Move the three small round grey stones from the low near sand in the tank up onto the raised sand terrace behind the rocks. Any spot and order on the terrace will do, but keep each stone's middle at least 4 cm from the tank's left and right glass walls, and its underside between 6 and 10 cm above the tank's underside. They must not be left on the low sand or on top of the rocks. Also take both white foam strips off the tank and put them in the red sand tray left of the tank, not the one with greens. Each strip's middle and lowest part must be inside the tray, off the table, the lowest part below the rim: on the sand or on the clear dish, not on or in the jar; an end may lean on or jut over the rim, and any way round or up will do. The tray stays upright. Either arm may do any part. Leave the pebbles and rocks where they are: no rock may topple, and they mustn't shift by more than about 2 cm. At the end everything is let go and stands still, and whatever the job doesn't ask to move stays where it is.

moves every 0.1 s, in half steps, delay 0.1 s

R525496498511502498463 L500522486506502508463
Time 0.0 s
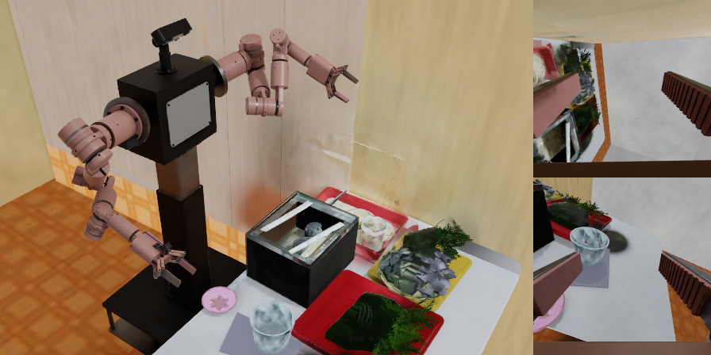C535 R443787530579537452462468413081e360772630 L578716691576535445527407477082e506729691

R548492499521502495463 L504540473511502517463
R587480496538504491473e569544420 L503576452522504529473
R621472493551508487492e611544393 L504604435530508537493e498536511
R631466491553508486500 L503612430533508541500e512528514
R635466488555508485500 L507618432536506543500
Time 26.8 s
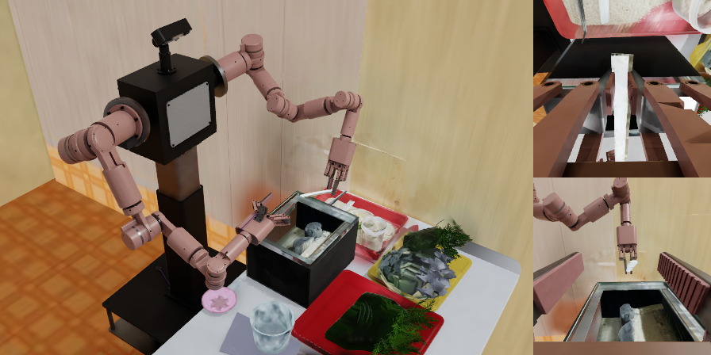C535 R513763598561489579579503439080e412768572 L559793647478592466580497441012e523739701

R500520507497520528500 L604496589522496475500
R502526511497526538500 L603496587522496475500
R501528512496528541500 L601496588522496475490
R500526510495530539500 L600498587523496477490
R500526510494530541500 L578528568518496483504
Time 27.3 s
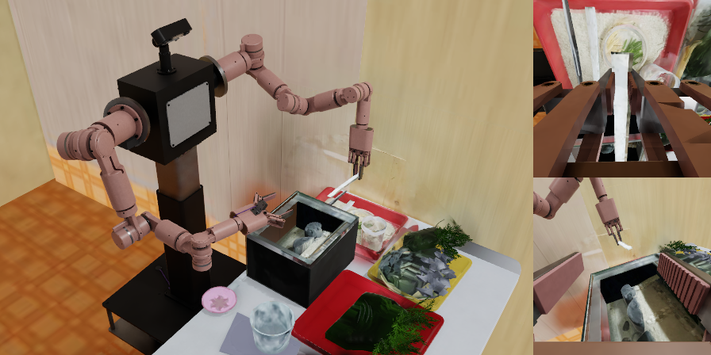C535 R515769600577513563559525423080e401776583 L587792671502599486581490442012e532736707

R501526512495528542500 L553554549511498488500
R502524511496528541500 L524592528507500496500
R501522509495528539500 L505618511
R501522509495528539500 L497626507501500502490
R502520511495530539500 L495630503
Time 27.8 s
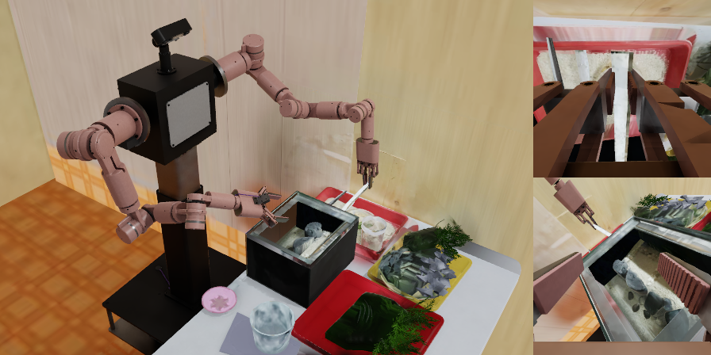C535 R515778602578548539521539410080e403775593 L597813679510599493580488442012e534744714

R504522509495530539500 L497606502500498500504
R505518514496528541500 L496582505
R502518511496528541500 L498556504
R502518511495528539500 L499538503
R503520515496526541500 L500520500500500500523
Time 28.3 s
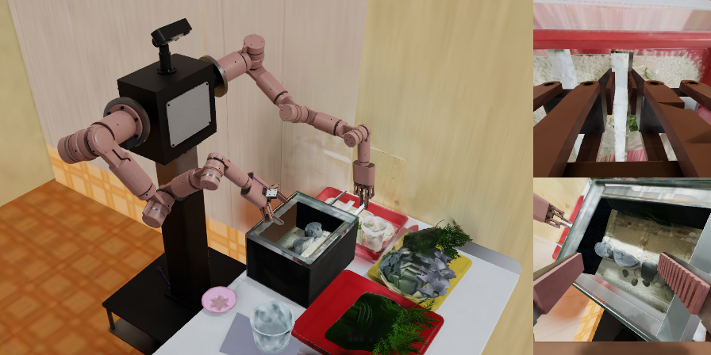C535 R515785604560578516479536409080e418762602 L597836680510599493581488442012e533750718

R503518515496526541500e565424507 L500506500500500500523
R503518512496528541500e561420497 L498504501500500500516
R503520508496528541500
R503510508497520528500
R500504507496512519500
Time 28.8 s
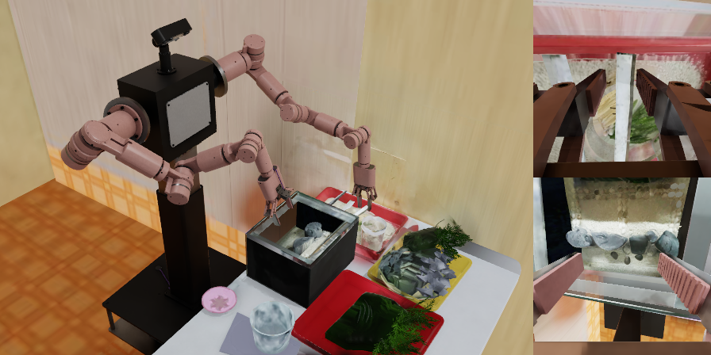C535 R514791607528596503445518419080e433742605 L598837680510599493581488443034e533750719

R502500503498506508500
Re504496488
Re501502487
hold
hold
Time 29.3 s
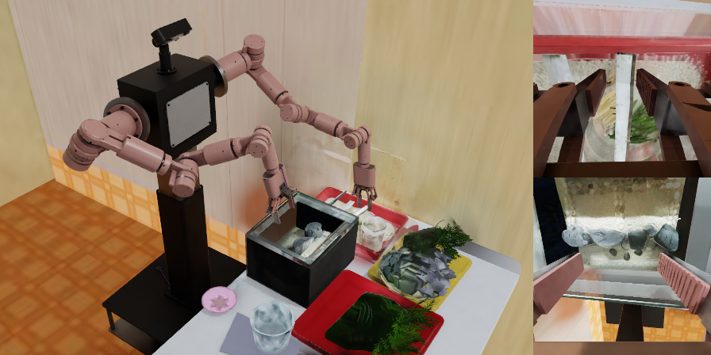C535 R515792608523597501441515421080e436735605 L598837680510599493581488443034e533750719

hold
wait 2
R498512501501498502478 L500486500
R497522502504498502478 L500474500
R496546505507500503480 L499452498
R496568508509500503494 L497432499
